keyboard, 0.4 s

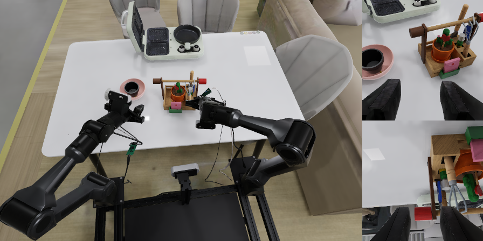R 91 712 502, 0 71 70, -100 -4 5, 27. L -183 657 443, 33 53 78, 92 1 -39, 38. Camera 885, -1 87 50, 100 1 0

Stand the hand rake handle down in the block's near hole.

R> d1 r2 s1 L> x1
